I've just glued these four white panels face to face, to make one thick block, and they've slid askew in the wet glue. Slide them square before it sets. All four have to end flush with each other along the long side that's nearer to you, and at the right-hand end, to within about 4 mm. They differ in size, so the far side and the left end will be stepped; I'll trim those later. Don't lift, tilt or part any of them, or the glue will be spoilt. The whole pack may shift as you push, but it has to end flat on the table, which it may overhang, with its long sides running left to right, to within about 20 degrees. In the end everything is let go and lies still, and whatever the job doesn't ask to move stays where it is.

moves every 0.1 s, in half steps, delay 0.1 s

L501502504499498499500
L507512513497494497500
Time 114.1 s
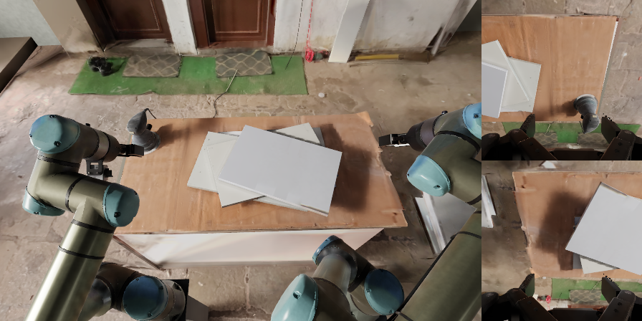C557 R614662366502587549400502500088 L408665363498588547400498500087

L513524527494486491500
L521536541492478486500
L527554552486472483500
L531566560485466482500
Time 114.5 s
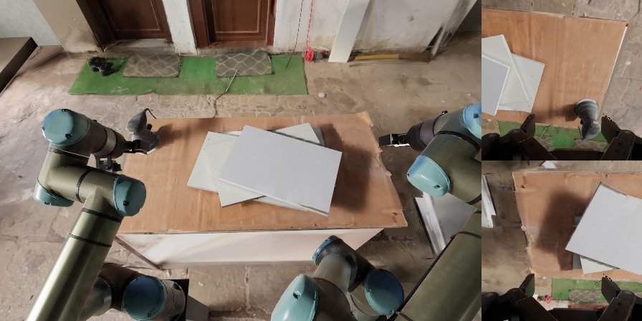C557 R614662366502587549400502500088 L411670368499590543401504490087

L532578567483460480500
L534590571482454479500
L534604571477450477500
L535614569476446479500
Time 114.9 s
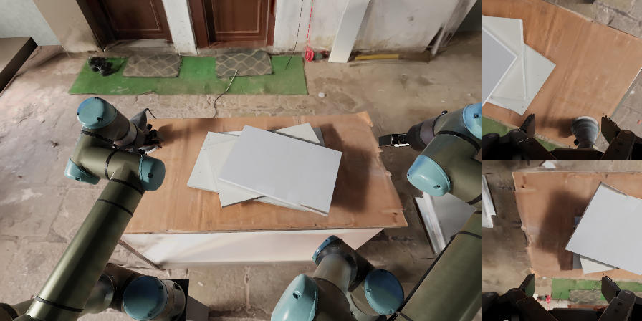C557 R614662366502587549400502500088 L417685380501595532408514463087

L534620565475444480500
L532626561476444482500
L528628554476444484500
L525630545476446487500
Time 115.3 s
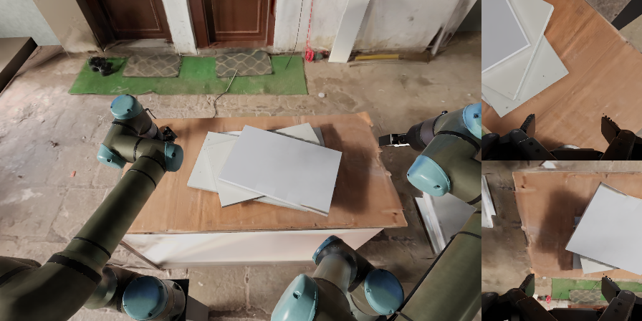C557 R614662366502587549400502500088 L423707392505598518429516432087

L522628537476448490500
L521620530479450490500
L517608523480454491500
L513596516483460494500
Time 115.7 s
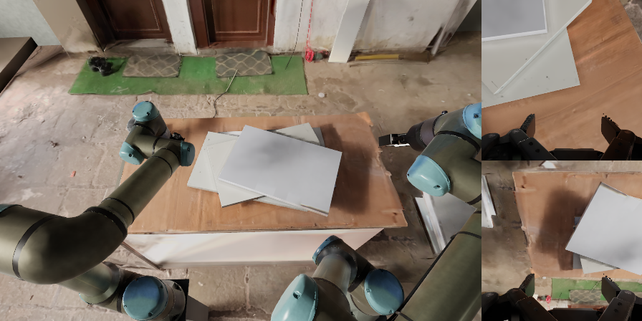C557 R614662366502587549400502500088 L428730398508600505456508410087

L507580510484468496500
L507558507489476497500
L503536503493486499500
L503514503497494500500
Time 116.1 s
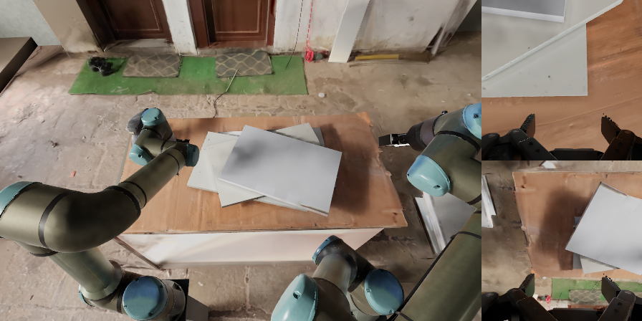C557 R614662366502587549400502500088 L429744400510599497474500403087

L500504503
hold
hold
hold
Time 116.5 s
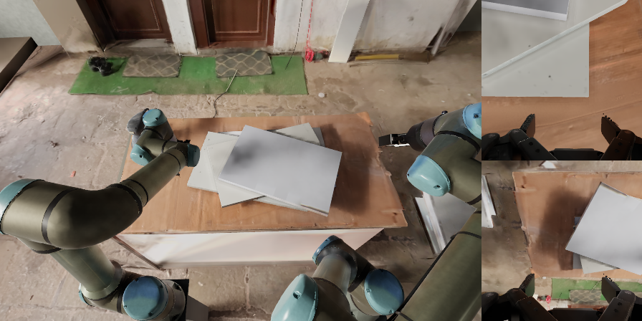C557 R614662366502587549400502500088 L429745400510599497476499403087

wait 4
L500510500501500499460
L500520500501500499460
L501532499500500500460
L500534497499500501460
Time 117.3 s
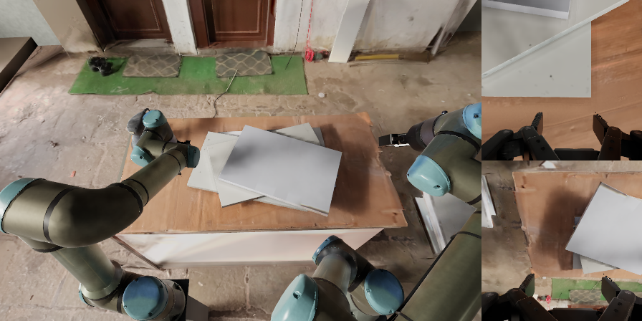C557 R614662366502587549400502500088 L429747400511599497476500403061

L500536497500500500460
L500534497500500500460
L501534499500500500465
L500534497500500500481
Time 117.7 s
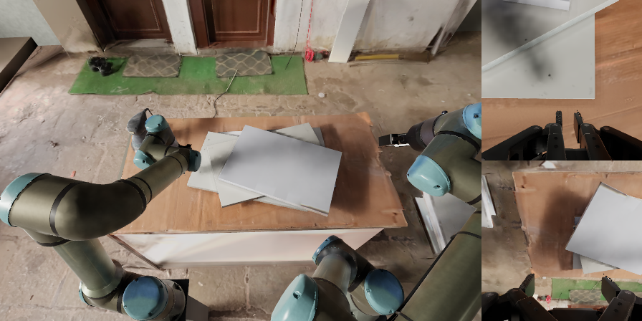C557 R614662366502587549400502500088 L429753400510599497476500403012

L500536497500500500494
L501530496
L503528497
L503530497
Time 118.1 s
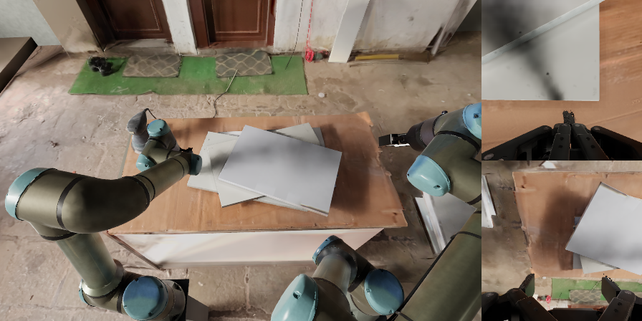C557 R614662366502587549400502500088 L429759400510599497476500403000

L506528494
L506522492
L510512487
L513508484
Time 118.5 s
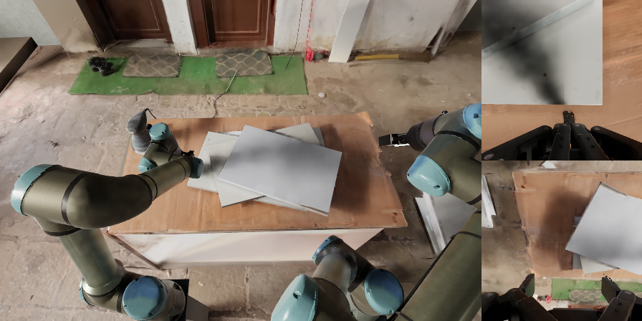C557 R614662366502587549400502500088 L430763399510599497476500403000

L516506485
L517502486
L516502487500498500500
L514502486
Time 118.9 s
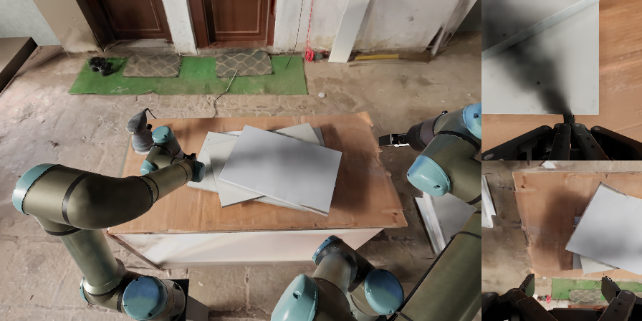C557 R614662366502587549400502500088 L432765397510599497476500403000

L518502485500496500500
L520500483
L521498485
L520498486500498497500
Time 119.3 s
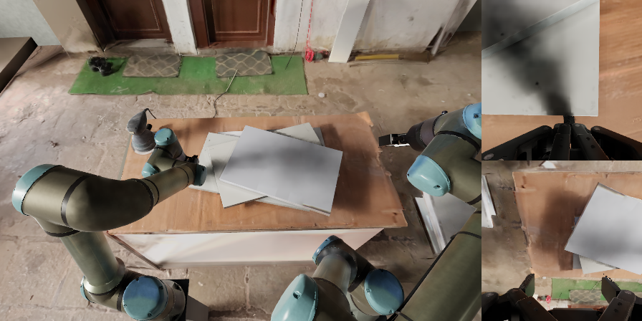C557 R614662366502587549400502500088 L434765395509600497479500402000

L523498486
L524500485500496497500
L526500483
L526498480501496499500
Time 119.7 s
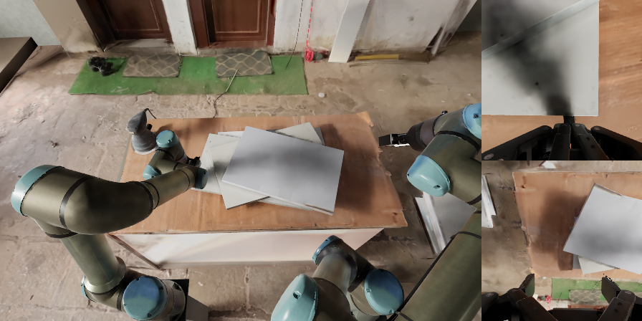C557 R614662366502587549400502500088 L437765392510599498481500402000

L526498480501496499500
L526500480
L527502482499496499500
L528500480
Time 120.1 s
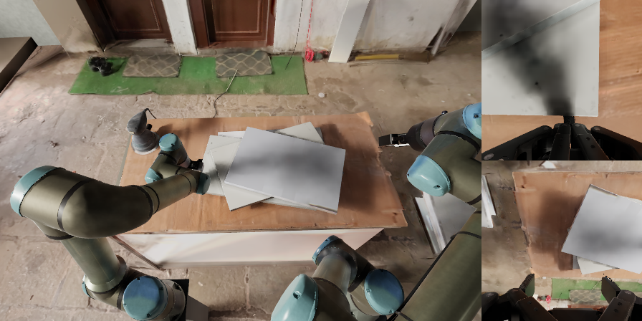C557 R614662366502587549400502500088 L440766389510599499483500401000

L528498480499496499500
L534500475500494500500
L527498482501496499500
L524500482501496499500
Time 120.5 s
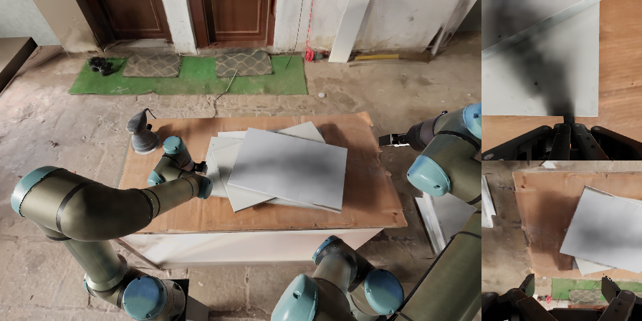C557 R614662366502587549400502500088 L444766386510600498486500401000

L527500482500496497500
L527500482500496497500
L528498480500496497500
L538500473500494497500
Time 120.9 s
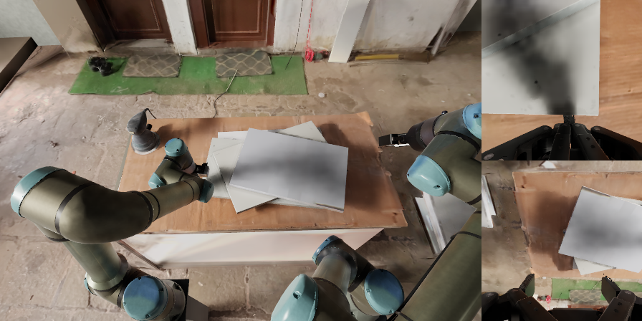C557 R614662366502587549400502500088 L447766383510599499489500401000

L527500485501496499500
L528500483500496500500
L531498480
L541500473500494500500
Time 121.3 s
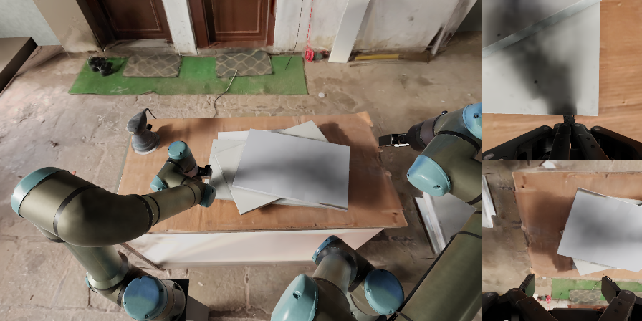C557 R614662366502587549400502500088 L450766380510599499492500400000

L527498485
L535498479501494499500
L541500476501494499500
L527498485500496497500
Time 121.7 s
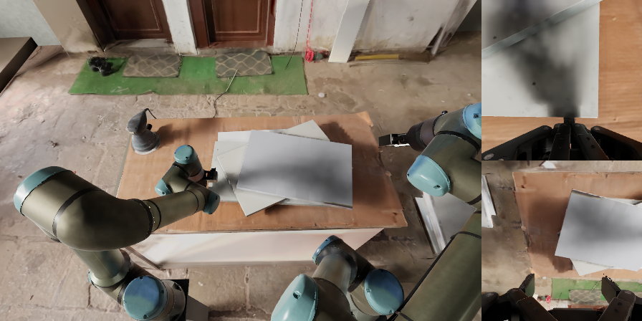C557 R614662366502587549400502500088 L455767377510600499495500400000

L527498485500496497500
L533496482
L534498480500496497500
L538500479500494497500
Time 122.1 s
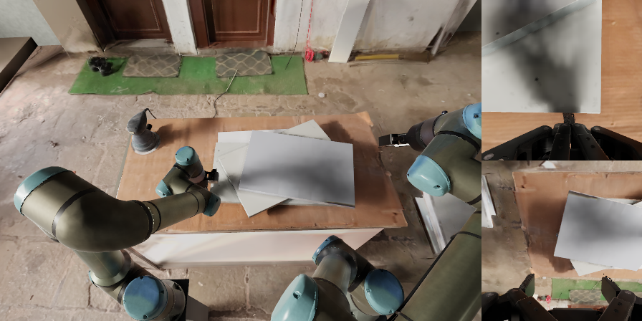C557 R614662366502587549400502500088 L455767376510600499496500400000

L547500473500494497500
L521500490
L521500490501498499500
L520498492
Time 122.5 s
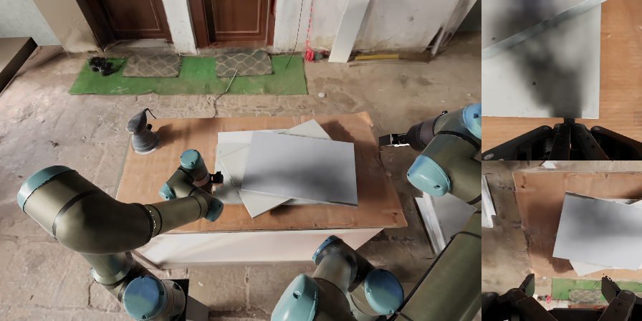C557 R614662366502587549400502500088 L460767373510599500500500400000

L525500489
L516498493500498497500
L514498494
L516498493
